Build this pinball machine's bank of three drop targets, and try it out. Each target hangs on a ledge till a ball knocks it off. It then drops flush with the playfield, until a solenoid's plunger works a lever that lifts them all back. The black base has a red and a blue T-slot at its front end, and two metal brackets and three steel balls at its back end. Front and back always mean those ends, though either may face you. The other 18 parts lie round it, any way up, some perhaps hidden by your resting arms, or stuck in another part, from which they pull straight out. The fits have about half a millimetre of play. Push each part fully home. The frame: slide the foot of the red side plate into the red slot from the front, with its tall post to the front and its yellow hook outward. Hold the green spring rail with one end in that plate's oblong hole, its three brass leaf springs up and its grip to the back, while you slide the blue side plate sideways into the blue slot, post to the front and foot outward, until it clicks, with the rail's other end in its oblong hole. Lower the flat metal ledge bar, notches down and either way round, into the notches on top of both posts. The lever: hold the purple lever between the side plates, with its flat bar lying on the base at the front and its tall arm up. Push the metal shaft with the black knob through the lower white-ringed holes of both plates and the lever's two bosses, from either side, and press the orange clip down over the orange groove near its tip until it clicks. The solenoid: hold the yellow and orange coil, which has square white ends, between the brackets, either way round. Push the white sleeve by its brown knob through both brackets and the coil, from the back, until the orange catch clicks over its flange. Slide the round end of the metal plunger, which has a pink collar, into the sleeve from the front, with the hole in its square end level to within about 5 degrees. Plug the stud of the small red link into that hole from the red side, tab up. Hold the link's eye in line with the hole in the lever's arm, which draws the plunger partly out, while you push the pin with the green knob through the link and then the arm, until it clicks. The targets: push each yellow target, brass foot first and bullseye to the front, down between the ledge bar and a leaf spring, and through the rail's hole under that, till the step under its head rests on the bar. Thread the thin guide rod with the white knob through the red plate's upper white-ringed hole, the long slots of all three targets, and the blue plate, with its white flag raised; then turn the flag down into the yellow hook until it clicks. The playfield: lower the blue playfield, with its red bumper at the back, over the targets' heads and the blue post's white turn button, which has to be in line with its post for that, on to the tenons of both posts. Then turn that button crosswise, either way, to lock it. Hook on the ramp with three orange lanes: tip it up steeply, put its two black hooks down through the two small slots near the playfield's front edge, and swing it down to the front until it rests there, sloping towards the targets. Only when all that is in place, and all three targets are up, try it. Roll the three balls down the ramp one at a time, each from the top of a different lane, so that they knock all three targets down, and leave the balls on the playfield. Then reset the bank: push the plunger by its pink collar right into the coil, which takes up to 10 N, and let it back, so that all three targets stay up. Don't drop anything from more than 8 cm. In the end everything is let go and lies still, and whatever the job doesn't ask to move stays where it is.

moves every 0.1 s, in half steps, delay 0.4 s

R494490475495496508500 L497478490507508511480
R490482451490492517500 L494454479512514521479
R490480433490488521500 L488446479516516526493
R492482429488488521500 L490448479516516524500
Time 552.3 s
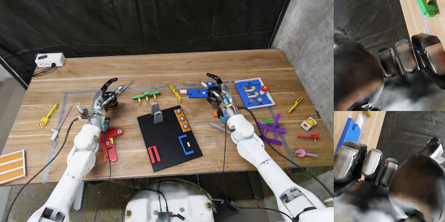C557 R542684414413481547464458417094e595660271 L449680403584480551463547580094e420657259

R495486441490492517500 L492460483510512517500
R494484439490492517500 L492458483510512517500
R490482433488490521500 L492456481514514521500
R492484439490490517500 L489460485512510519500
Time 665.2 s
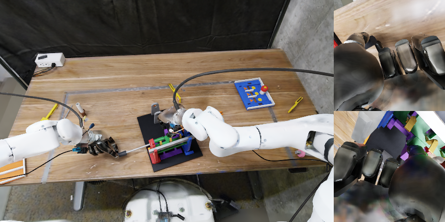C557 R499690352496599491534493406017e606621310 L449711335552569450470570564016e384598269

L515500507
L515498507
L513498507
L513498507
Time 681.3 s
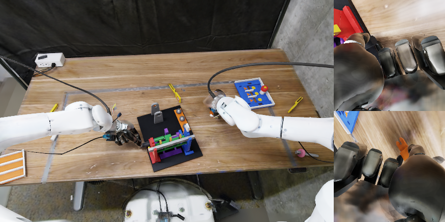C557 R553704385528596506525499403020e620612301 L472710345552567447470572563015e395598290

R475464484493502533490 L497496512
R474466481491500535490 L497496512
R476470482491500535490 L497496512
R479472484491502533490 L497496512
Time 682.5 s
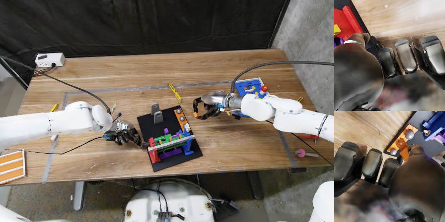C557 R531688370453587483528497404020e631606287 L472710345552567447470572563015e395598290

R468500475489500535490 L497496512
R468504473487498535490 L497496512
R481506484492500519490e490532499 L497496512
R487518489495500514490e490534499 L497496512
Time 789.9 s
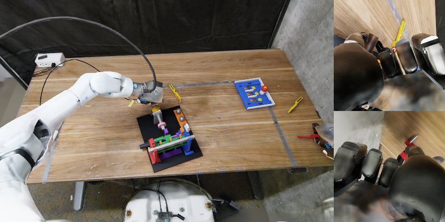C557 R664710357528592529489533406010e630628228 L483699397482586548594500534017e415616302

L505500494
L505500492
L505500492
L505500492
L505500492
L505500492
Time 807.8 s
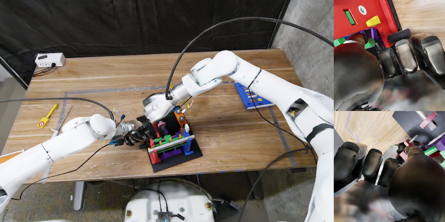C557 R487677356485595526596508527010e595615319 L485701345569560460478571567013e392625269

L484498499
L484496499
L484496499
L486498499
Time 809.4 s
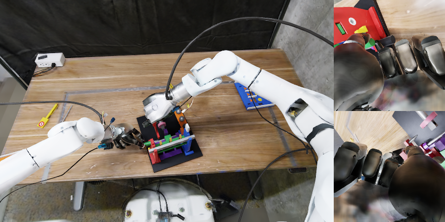C557 R487677356485595526596508527010e595615319 L477701341570560460478571567013e388620263

hold
hold
L498498504
L498498504
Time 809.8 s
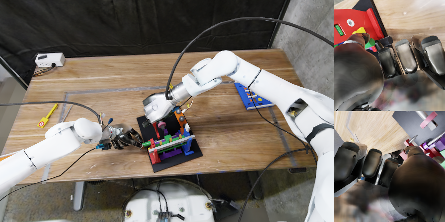C557 R487677356485595526596508527010e595615319 L476700341570560460478571567013e388620262

L498498504
hold
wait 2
R502514498498500496493
R504530498497498492493
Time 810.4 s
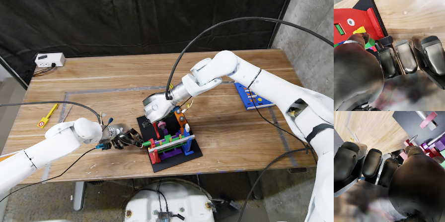C557 R487677356485595526596508527010e594615320 L475700341570560460478571567013e388620262

R503538494497498492493
R499538494497498492493
R498536496499498494493e489494507
R498532496e496492504
R502524498
R504514500
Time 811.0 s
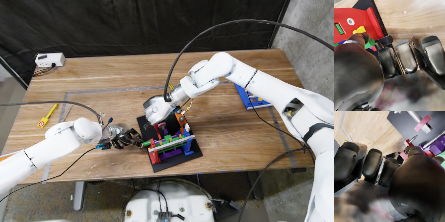C557 R489683356490596524596503527010e593615320 L475700341570560460478571567013e388620262

R502512500
R502514500
R502518498
R500518498
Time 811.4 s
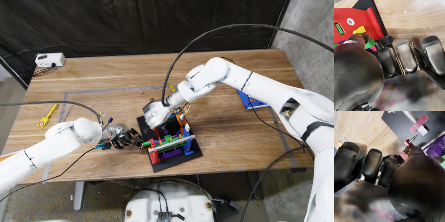C557 R488688356491597524596502528010e592615321 L475700341570560460478571567013e388620262

R500518498
R500512496e500494502
R502512496e502492502
R502504498
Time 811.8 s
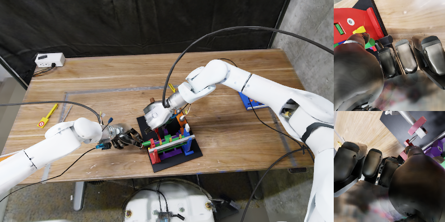C557 R489690356491597525596502528010e592616321 L475700341570560460478571567013e388620262

hold
hold
hold
hold
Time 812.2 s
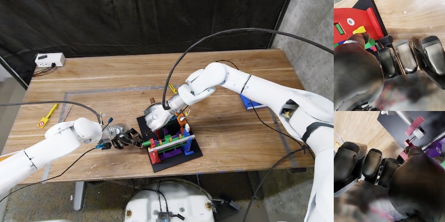C557 R489692356492597524596501528010e592615321 L475700341570560460478571567013e388620262

R506500501
R510500503498500500493
R512502505
R513502507
R516502505
R515502507
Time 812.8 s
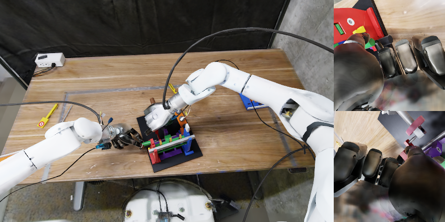C557 R489692356491597523596502528010e592615321 L475700341570560460478571567013e388620262

R515500509
R515500511
R511502509
R505500511
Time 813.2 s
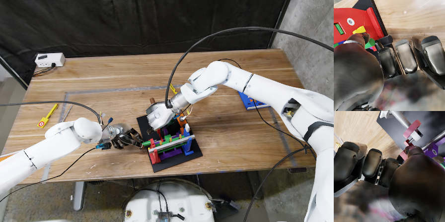C557 R491692357491597523596502528010e593614321 L475700341570560460478571567013e388620262

R503500514
R499500514
R497498510e495486506
R497498508e495484508
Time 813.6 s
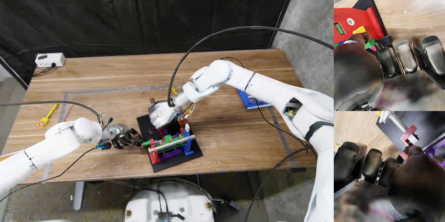C557 R493692358491597523596502528010e593614321 L475700341570560460478571567013e388620262

R497498510
R497498510
R497498506
hold
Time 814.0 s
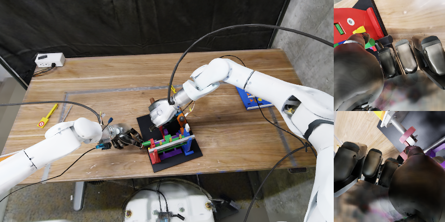C557 R493692361491597523596502528010e592612322 L475700341570560460478571567013e388620262

hold
hold
L506500501500500502490
L510500503500500504490
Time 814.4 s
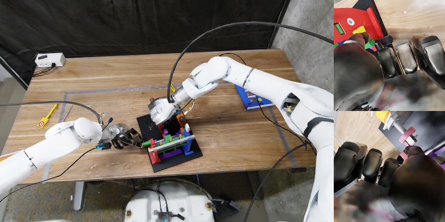C557 R493691362491597523596502527010e591611322 L475700341570560460478571567013e388621262

L518496504498500504490
L518498504497500506490
L516498501
L516498501
L514500501
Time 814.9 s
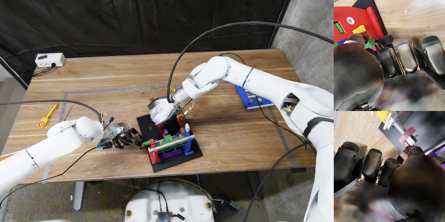C557 R493692362492597523596502528010e591611322 L476700342568561460475571566013e389621264

L512500501
L512502503
L514502503
L512502503
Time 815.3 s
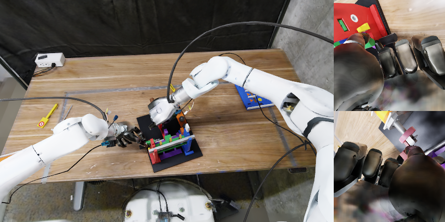C557 R493692362492597523596502528010e591611322 L479700343567562459474571566013e390623267

L512502503
L512502505
L512500503
L512502503
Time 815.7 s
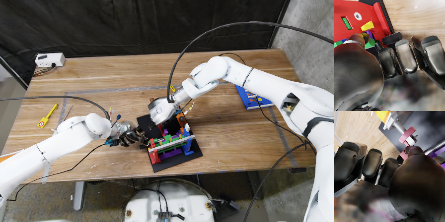C557 R493692362492597523596502528010e591611322 L482700343567562459475571566013e391624268

L514502503
L514500503
L514500503
L516500503
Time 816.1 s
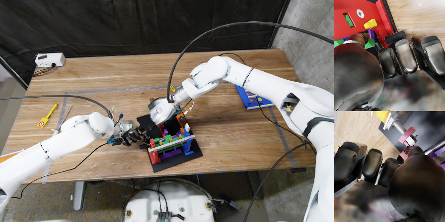C557 R493692362492597523596502528010e591611322 L484700344567562459474571566013e393626270

L512500501
L510500501
L512500501
L512500501
